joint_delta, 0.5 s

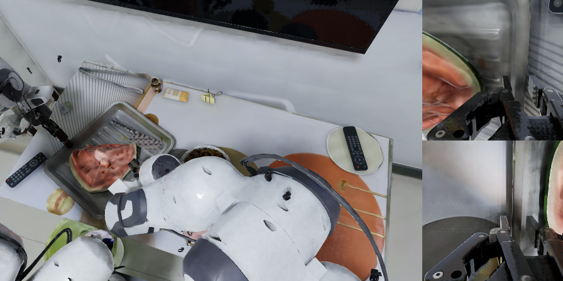R joints 42 32 17 -129 31 188 45, 355 271 29, 18 43 -89, 36 81 46, 27. L joints 64 37 -23 -106 2 115 62, 409 566 29, -19 -43 -88, 35 81 -47, 27. Camera 78 -29 951, 45 12 -89, 25 -97 0

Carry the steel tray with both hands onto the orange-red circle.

R498518503511497510498473 L498506502497501510500473
